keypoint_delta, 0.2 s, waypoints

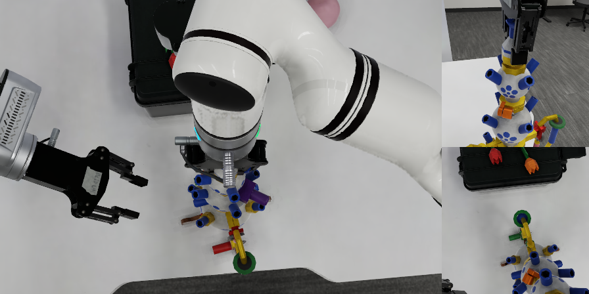R 6 638 154, 0 100 0, 100 0 4, 30. L -117 701 129, 81 54 -22, -21 -9 -97, 40. Camera 977, 0 96 27, 100 0 0

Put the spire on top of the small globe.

R502504499532500507470500491 L500500500499500495501500504
